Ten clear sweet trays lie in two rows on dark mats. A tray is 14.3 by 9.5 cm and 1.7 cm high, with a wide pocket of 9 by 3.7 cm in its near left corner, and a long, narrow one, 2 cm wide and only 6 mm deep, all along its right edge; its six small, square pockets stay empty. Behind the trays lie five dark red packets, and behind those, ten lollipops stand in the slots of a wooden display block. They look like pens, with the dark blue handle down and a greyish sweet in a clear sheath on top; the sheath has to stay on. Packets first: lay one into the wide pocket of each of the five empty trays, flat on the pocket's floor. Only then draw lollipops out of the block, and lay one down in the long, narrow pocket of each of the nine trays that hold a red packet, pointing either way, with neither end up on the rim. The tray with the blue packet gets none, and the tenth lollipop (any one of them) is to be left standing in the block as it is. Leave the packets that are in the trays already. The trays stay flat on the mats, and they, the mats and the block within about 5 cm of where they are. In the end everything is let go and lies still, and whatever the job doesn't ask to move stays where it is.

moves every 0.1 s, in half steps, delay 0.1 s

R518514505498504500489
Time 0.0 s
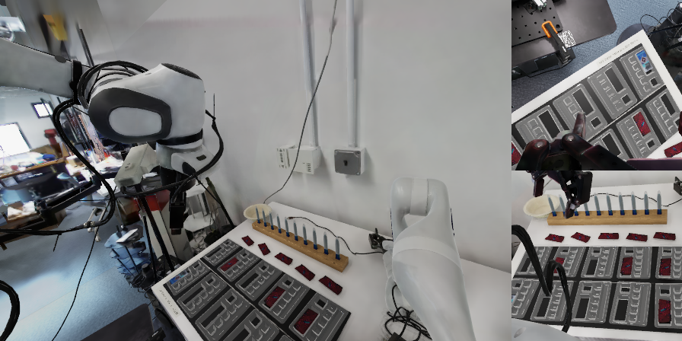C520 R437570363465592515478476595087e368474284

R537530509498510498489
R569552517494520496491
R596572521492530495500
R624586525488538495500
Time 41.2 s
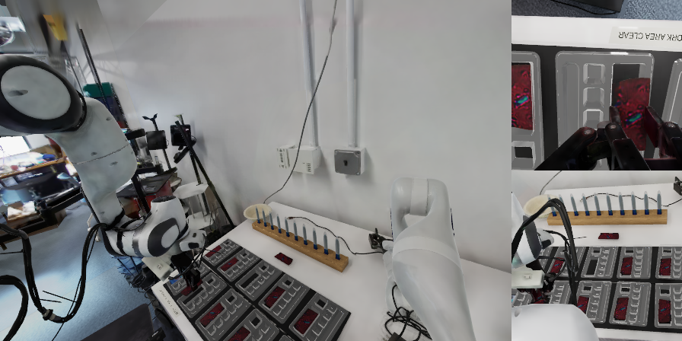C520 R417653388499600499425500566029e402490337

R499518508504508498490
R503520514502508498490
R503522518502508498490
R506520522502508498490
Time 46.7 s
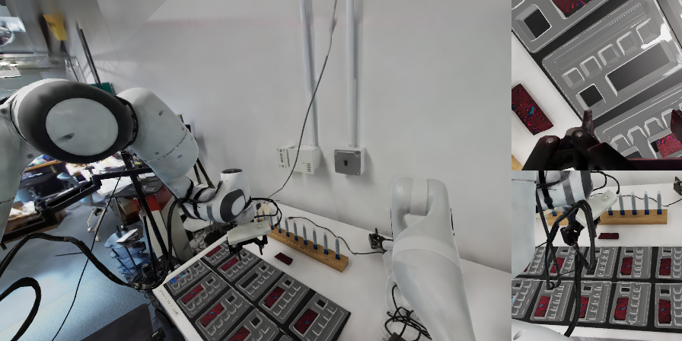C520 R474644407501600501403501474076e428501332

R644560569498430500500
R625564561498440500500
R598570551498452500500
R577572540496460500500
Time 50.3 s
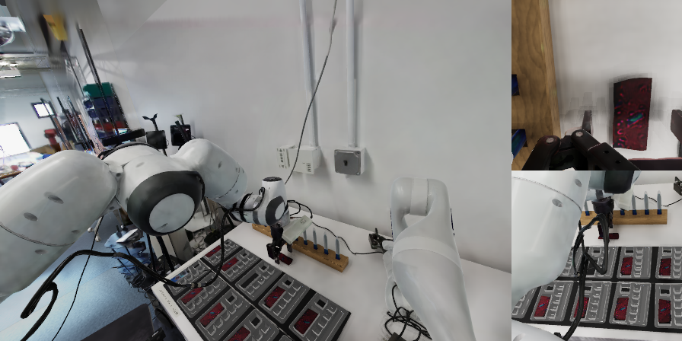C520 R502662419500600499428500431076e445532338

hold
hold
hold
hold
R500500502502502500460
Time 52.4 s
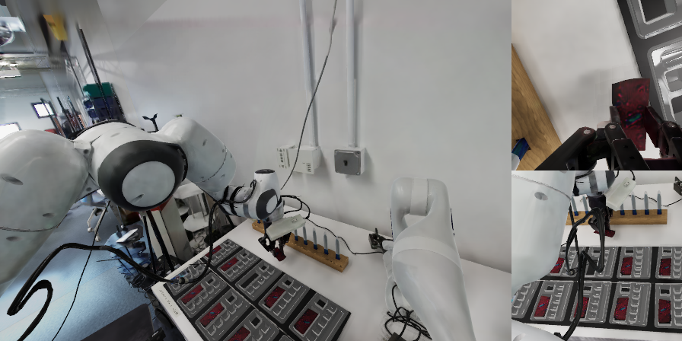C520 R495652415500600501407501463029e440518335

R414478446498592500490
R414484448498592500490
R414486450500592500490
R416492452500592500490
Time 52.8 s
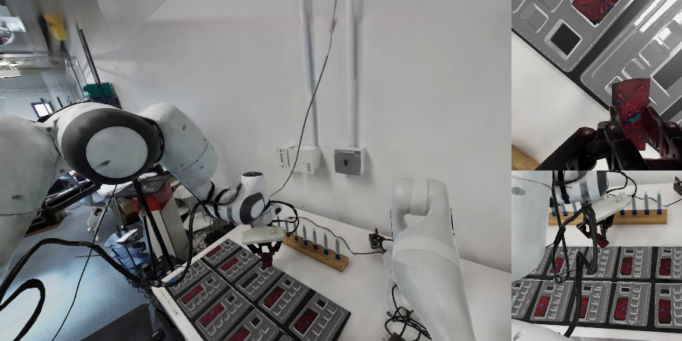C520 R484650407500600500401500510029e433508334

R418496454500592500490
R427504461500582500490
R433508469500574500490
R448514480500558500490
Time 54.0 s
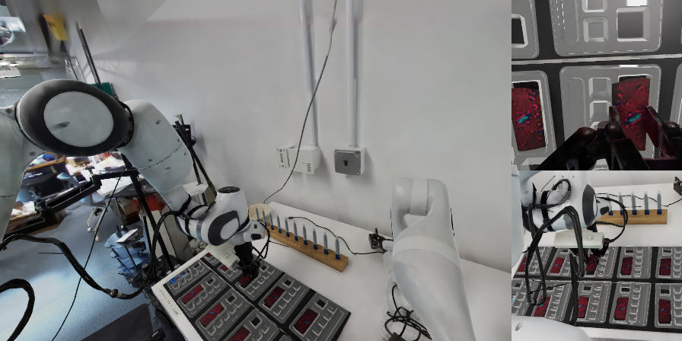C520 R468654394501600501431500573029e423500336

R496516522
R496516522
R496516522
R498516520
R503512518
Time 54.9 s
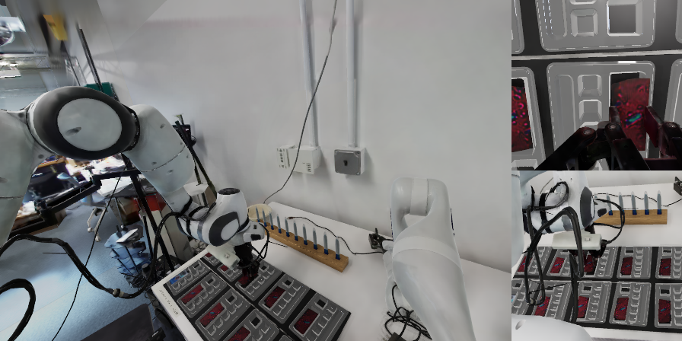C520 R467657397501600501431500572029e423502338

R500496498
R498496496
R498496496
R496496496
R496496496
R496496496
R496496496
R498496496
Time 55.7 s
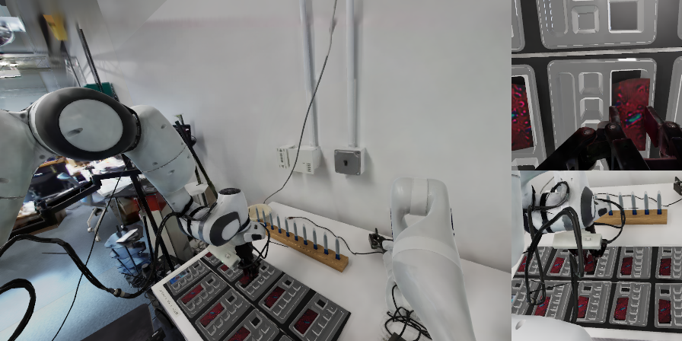C520 R467657397501600501431500573029e423503339

R498496498
R498496498
R498496498
R498496500
R498496500
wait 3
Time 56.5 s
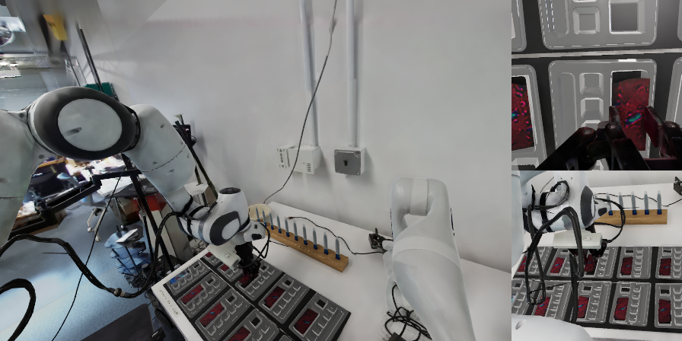C520 R467656397500600500431500572029e423502339

hold
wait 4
R500500498500502500514
R500500498500502500508
R500498498500500500508
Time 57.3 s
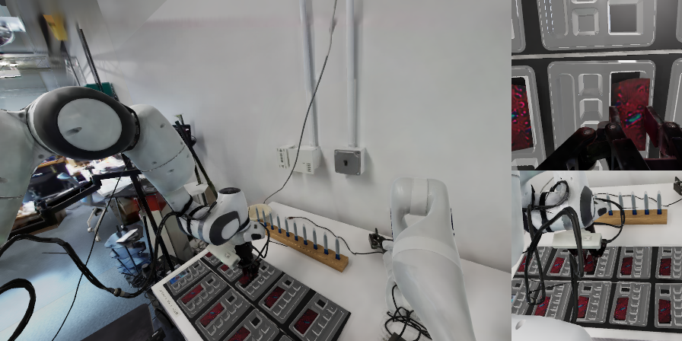C520 R467656397500600500431500572032e423502338

hold
R518482499504500496500
R534468497506500494500
R572454493515500485500
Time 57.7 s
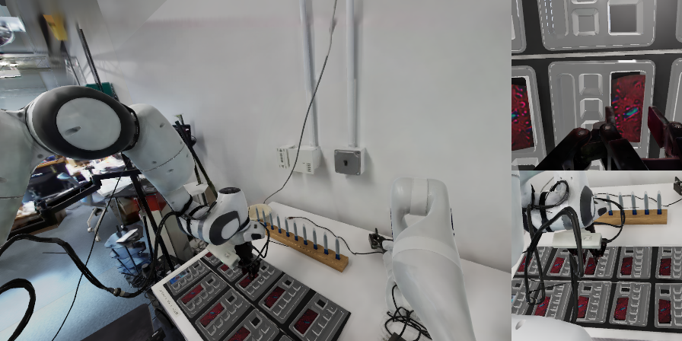C520 R468656397500600501431500572037e423502338

R601448486522500476500
R635452480532498467500
R656458472535498461500
R668470473537496457500
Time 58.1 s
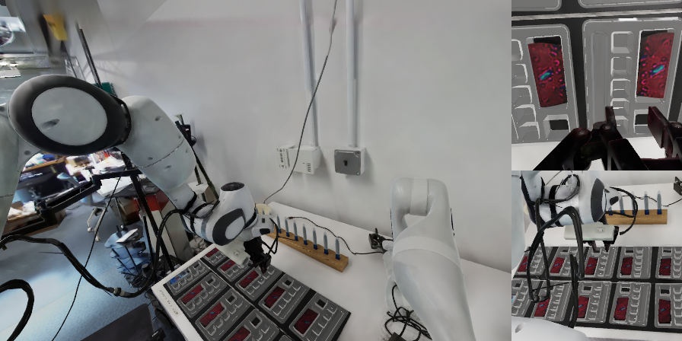C520 R482648396511599512432499573037e425499333

R675480475537496457500
R677496486539494457500
R678510498541494457500
R676524517539494459500
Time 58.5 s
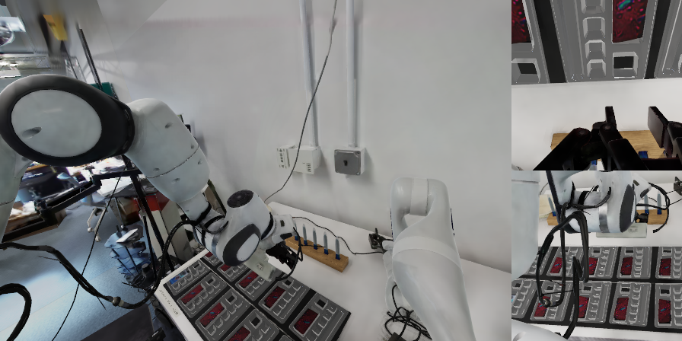C520 R507641390532590529432500573037e433502326

R673534529539494461500
R652540545535494465500
R632542552534494467500
R609542556528494472500
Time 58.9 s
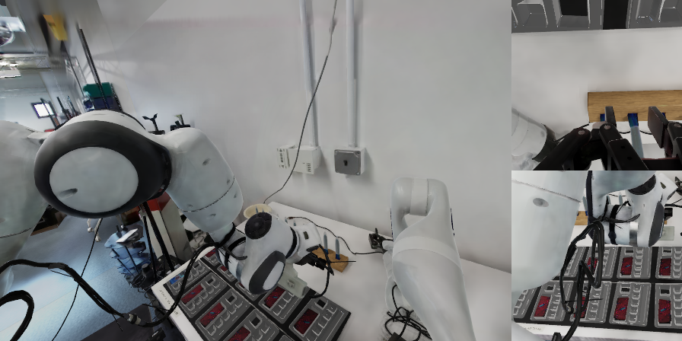C520 R530642389546577543431501573037e446515320

R589542557524494476500
R569538557521494480500
R556534554519494483500
R539528541513496485500
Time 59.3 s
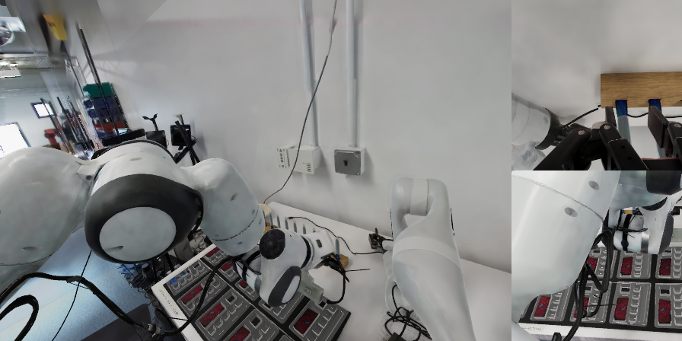C520 R541646394553569550431500572037e453528319

R526522530509496489500
R516518521507496491500
R510514519505496492500
R507512517506494494500
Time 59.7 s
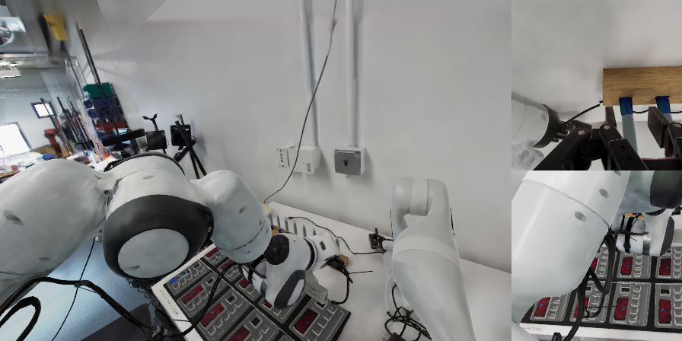C520 R544647397555565552431500573037e455534319

R503514516504494494500
R503516514504496496500
R503512508
R502508504
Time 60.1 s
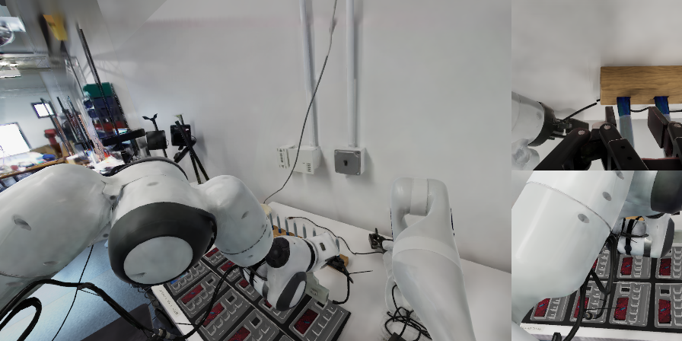C520 R545648398555564554430500571037e456536319

hold
R502496500
R500494500
R498494498
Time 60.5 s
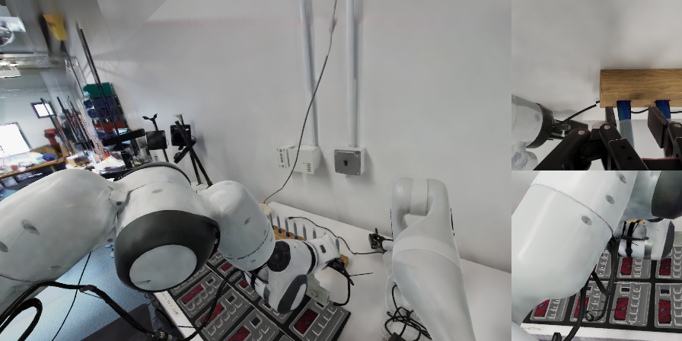C520 R545649399556562555430500571037e456538319

R496498498
R496498496
R496498496
R496498496
R496498496
R496498496
R496498496
R496498498
R494498498
R494500498
R496500498
R498502498
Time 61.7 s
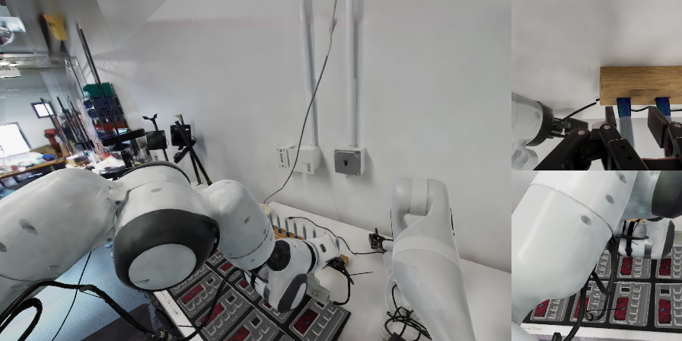C520 R545649399556562555430500571037e456538319

R498502498
hold
hold
hold
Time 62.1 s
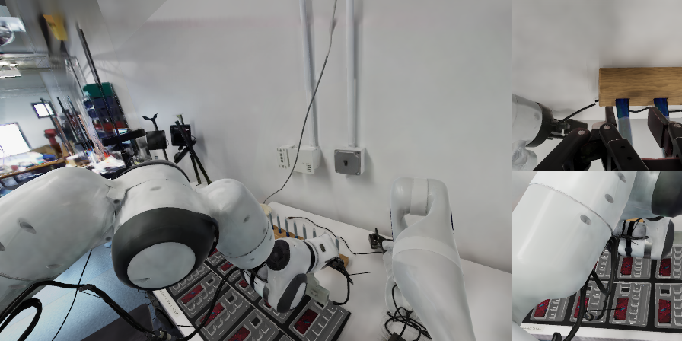C520 R545649399555563555430500571037e456537319

hold
R511506507
R519510517
R524514522
R530514528
R533516532
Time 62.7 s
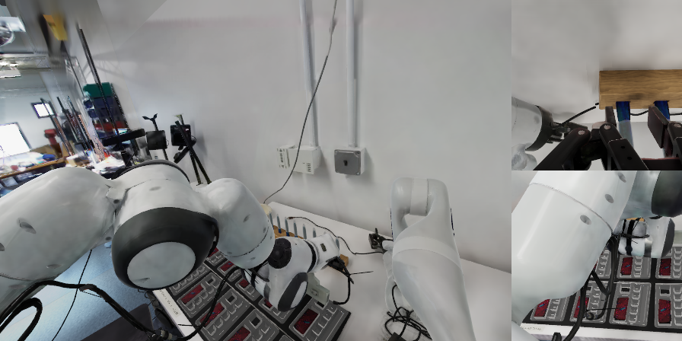C520 R545649399554564554430500571037e456537319

R531520532
R528522530
R526522528504500496500
R522520526504500494500
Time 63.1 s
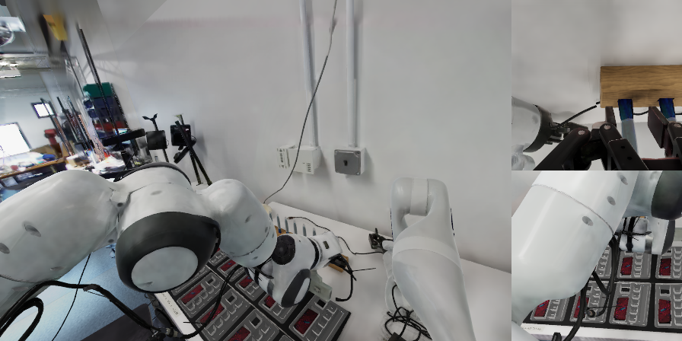C520 R547650401554565554430500571037e456539319

R520516523504500494500
R518514521504500494500
R515512519
R515512519
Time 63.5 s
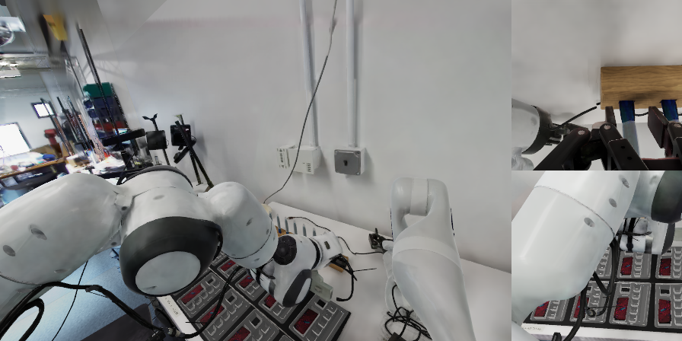C520 R548651402554565554430499571037e456541320

R513512517
R513510517
R513504511
R514498505
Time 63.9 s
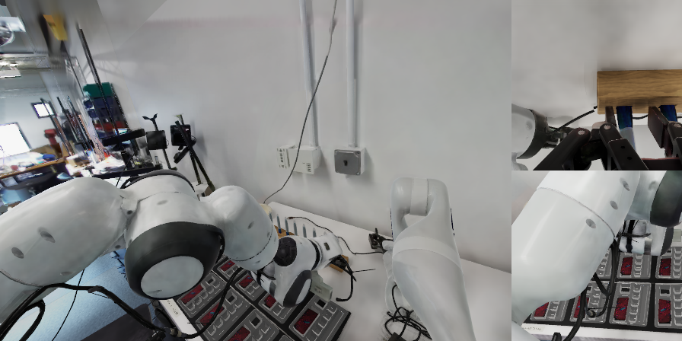C520 R549653403554564554430499571037e457543321

R512492501
R508492497
R502494496
R498496496
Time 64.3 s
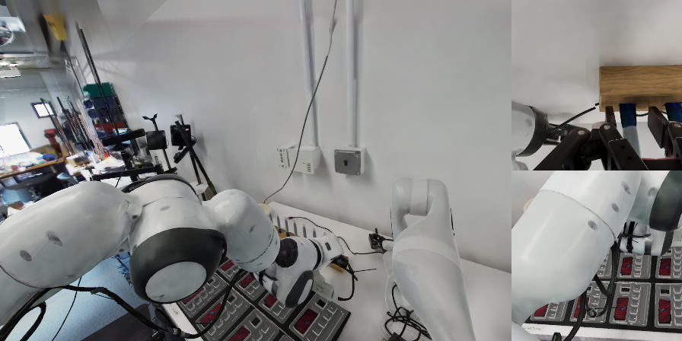C520 R551652404556562555430500571037e457545321

R496498496
R494500496
R494500498
R494500498
R496500496
R496498496
R496498496
R496498496
R496498496
R498498496
R498496496
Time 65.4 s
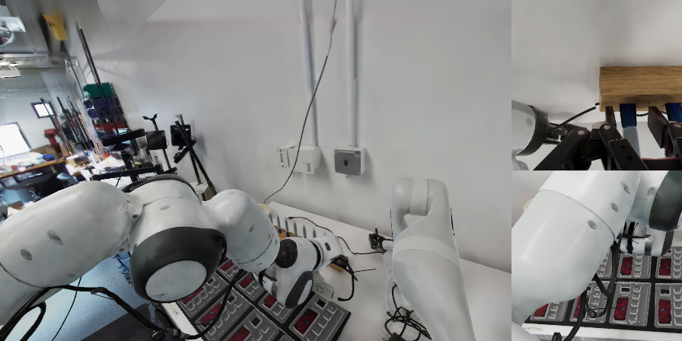C520 R550653404556562555430500571037e457545321

R500496498
R500496498
hold
hold
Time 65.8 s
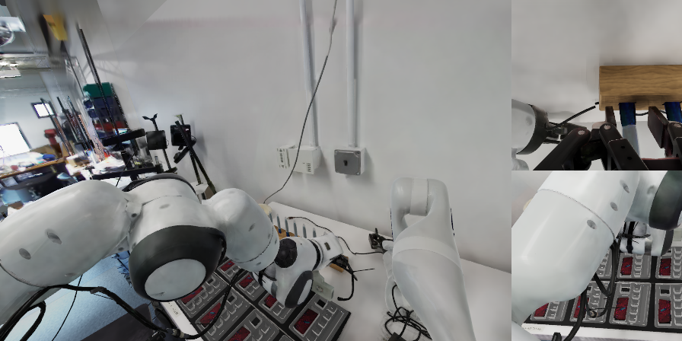C520 R550652404556562555430500571037e457545321

hold
hold
hold
R502500498500500502463
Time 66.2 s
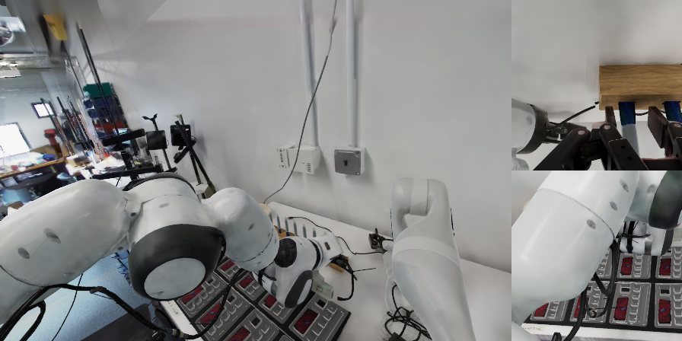C520 R550652404556562555430500571037e456545321

R502500500500500502463
R502500500500500502466
R500500502500500502475
R500500504500498502484
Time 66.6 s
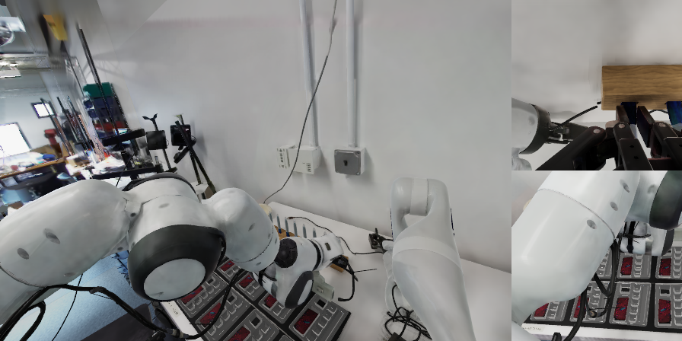C520 R550652403556562555430500571015e457545321

R500500502500498502485
R500498504500498500485
R500494504498498500485
R498482502
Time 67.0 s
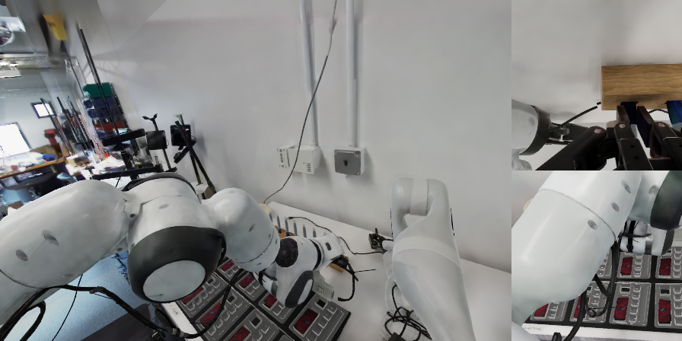C520 R550652403556563555430499572015e457544321

R498470502
R498456502
R498448502
R498444500
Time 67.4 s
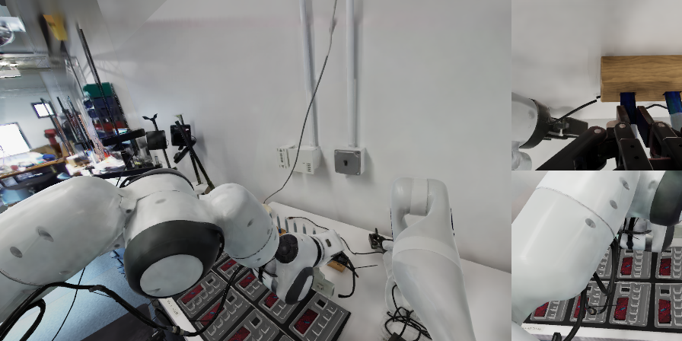C520 R551649404555563555430500571015e456542320

R496446498
R478454480491500511490
R461460459480502524490
R443468434469502536490
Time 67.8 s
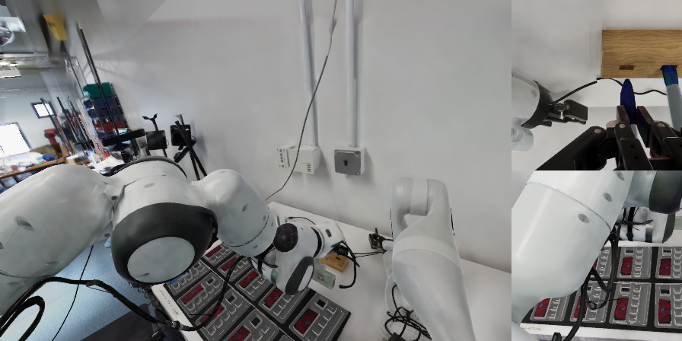C520 R551642403554565553429501570015e455534319

R431470417459504547490
R426474403454506552490
R426478397452506554490
R430486397452508552490
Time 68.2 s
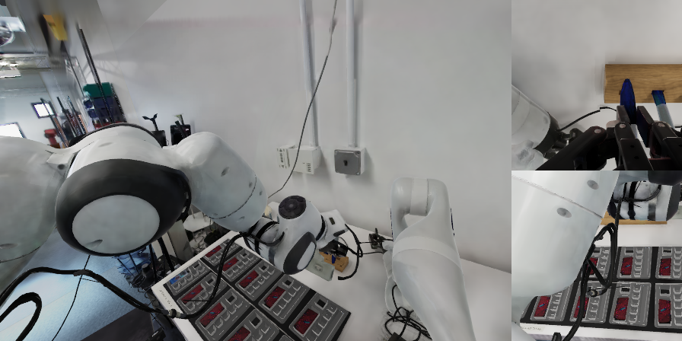C520 R543639393537585537428501570015e451519315

R434494401454508552490e466444499
R443502404456508552490e477470512
R451506411456506550490
R467510414454504548490
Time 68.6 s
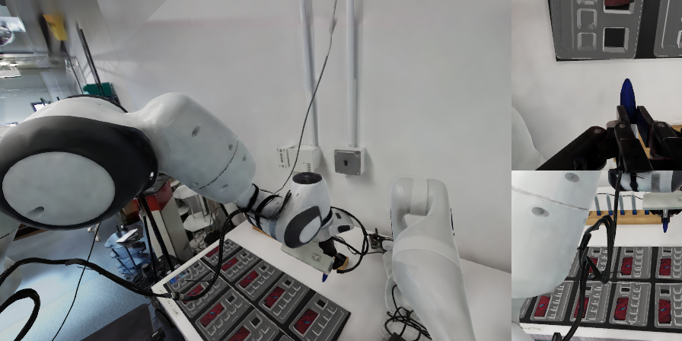C520 R531639376511599512430499572014e446509312

R478514419454504548490
R486524425455504548490
R493536432455504548490
R501554438457504545490
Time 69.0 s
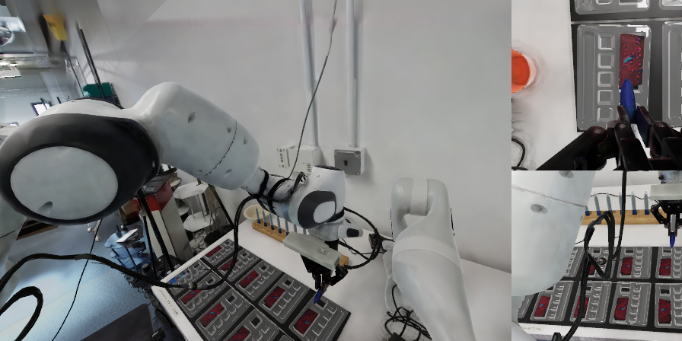C520 R522638359484598486432499573014e446511315

R506566441457504545490
R514572453461502539490
R521576462464502533490
R527574480473500520490
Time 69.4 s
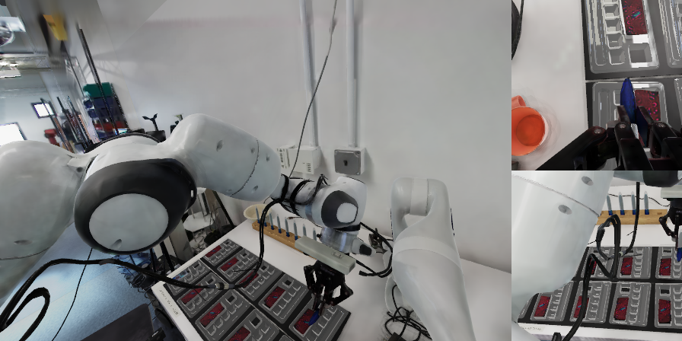C520 R517642346459585466433497575014e452526319

R529572490483498509490
R532562500490498501490
R530552504494496496490
R531540506496496494490
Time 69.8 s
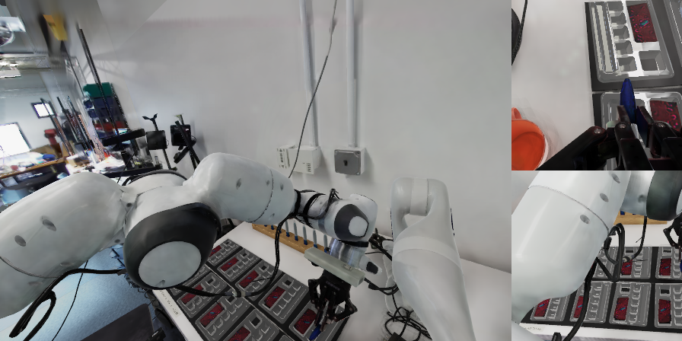C520 R516650343450577461434496575014e456543323

R529534508495496492490
R527528508495496492490
R525522506495496492490
R523520506495496492490
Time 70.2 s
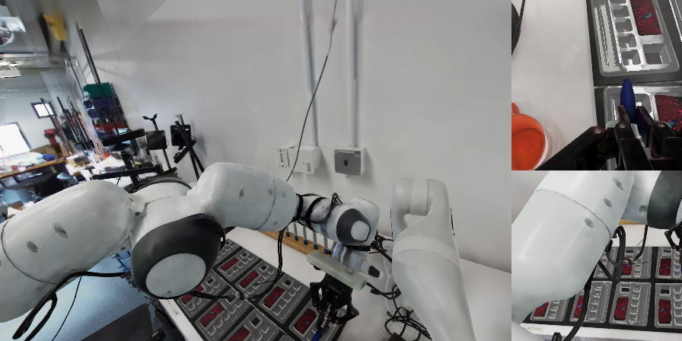C520 R517653343450577461435496576014e456547323

R523518506493496492490
R520518504493496492490
R520518504495496492490
R521518506495496492490
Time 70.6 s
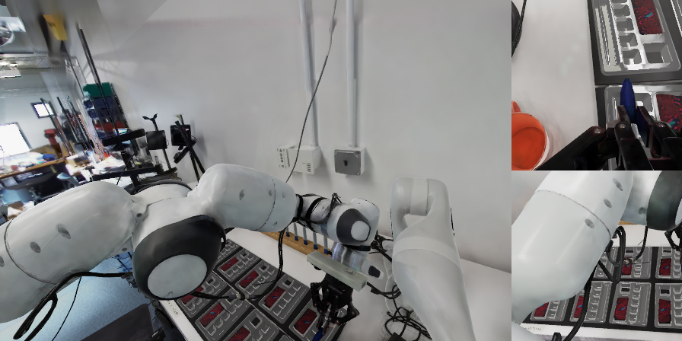C520 R518653343450577460434497575014e456548323

R521510508498498494490
R521502506
R514496505
R508492499
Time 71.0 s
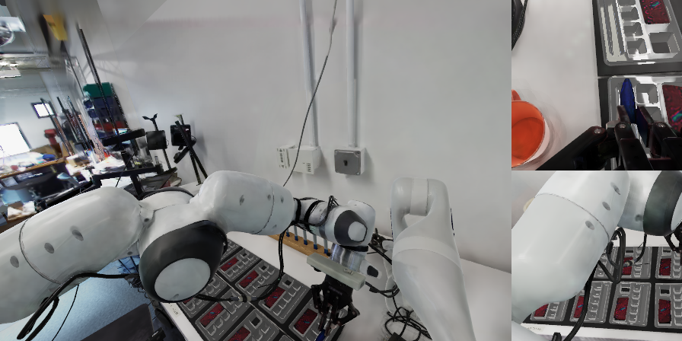C520 R519656344453577457433500574014e455552325

R502492498
R498496498
R496498498
R494500498
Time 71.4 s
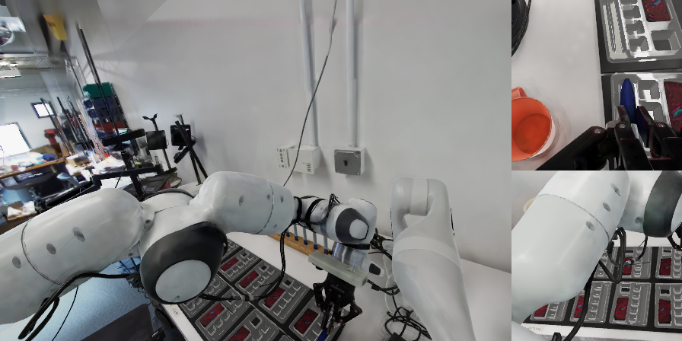C520 R521655344454578457433501574014e456553325

R496502498
R496502498
R496502500
R496500500
R496500502
R496500502
R496500502
R496500502
R496500502
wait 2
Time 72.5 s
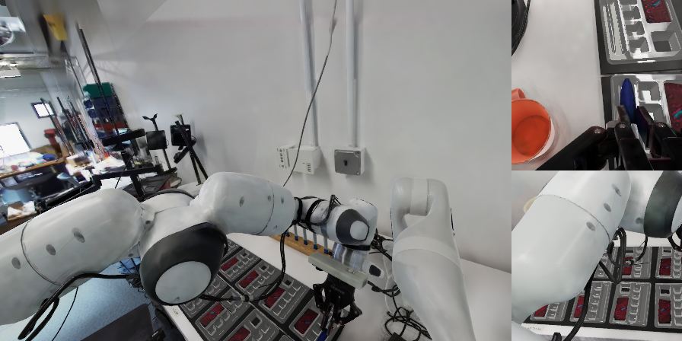C520 R520655344453578458433500574014e456553325

hold
hold
hold
R500498502
R500498504
R500498504
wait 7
R500498502500500498522
R500498502500500500522
R500498500500500500522
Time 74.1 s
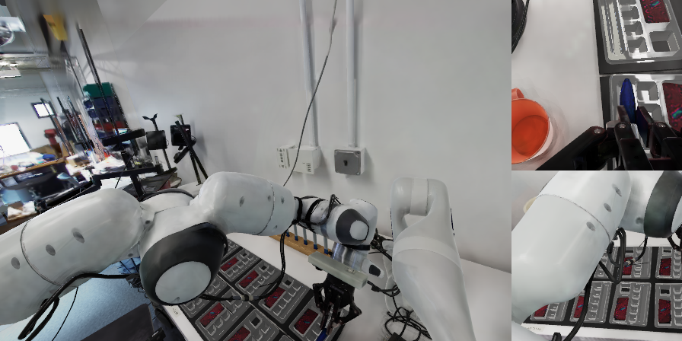C520 R520655344453578458433500574018e456552325

R498500500500500500514
R501484514508498493506
R502468530513498485500
R502454554526498472500
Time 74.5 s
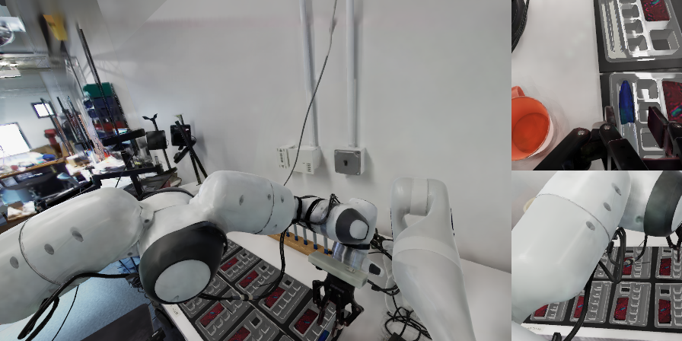C520 R521655345455579459433500574037e455550325

R497442570535500463500
R490442579543502457500
R474448576545502456500
R455470572543502459500
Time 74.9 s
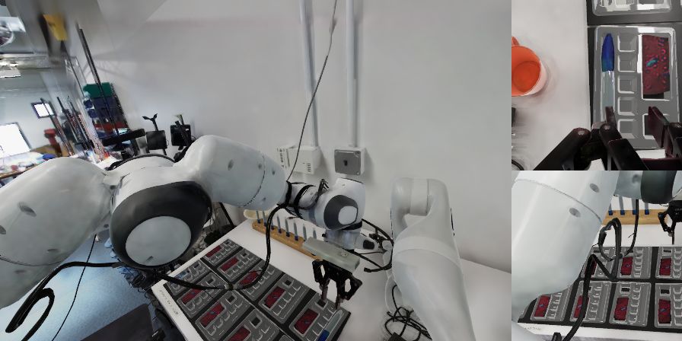C520 R529647360475594476431501572037e453532323

R441494567541502463500
R449508570541502461500
R470502579545502456500
R490492583547500454500
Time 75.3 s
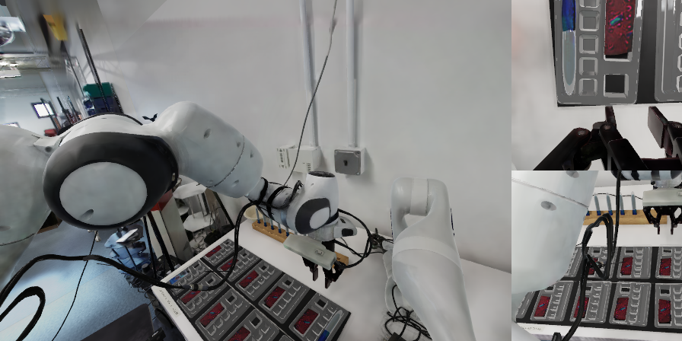C520 R526645373497600498431500572037e447515319

R501488586546500452500
R513492587546500452500
R519498589546500450500
R529508592544500450500
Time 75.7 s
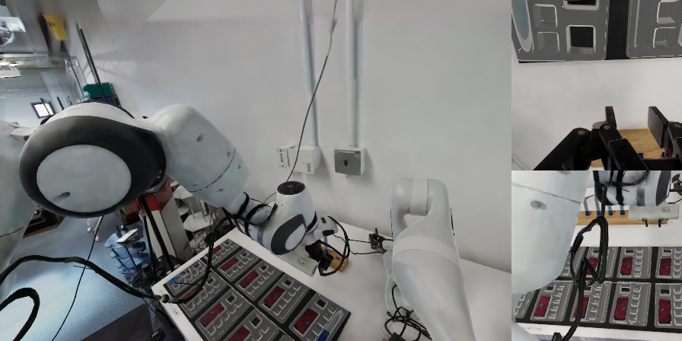C520 R527644387521595522430498572037e445511318

R537520595544498450500
R547534591543498453500
R557544586541496455500
R562548572527498466500
